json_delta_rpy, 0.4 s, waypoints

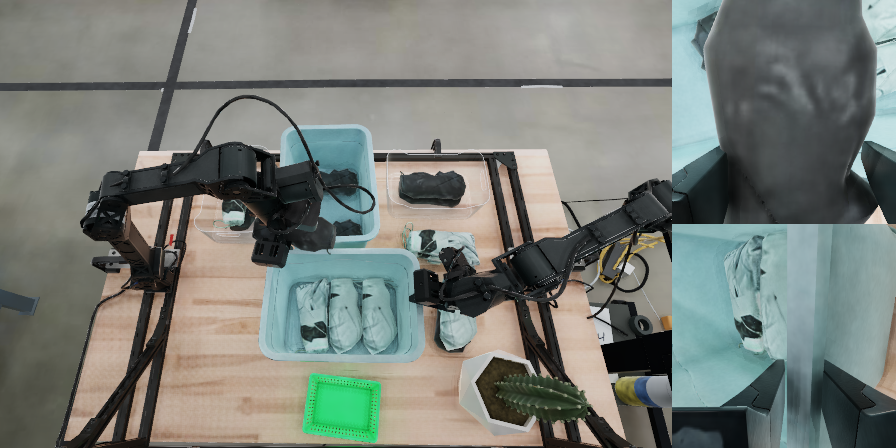R -88 -149 174, 3 68 -73, -2 -73 -68, 16. L 37 104 242, 1 -23 -97, -98 19 -6, 62. Camera -260 7 934, 41 1 -91, 0 -100 -1

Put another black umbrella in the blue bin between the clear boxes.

{"right": {"rotation": {"roll": 0.1, "pitch": -0.1, "yaw": 0.0}, "grip": 0.00}, "left": {"position": {"x": 74.3, "y": -64.6, "z": -40.5}, "rotation": {"roll": 0.2, "pitch": 0.4, "yaw": 5.9}, "grip": 0.27}}
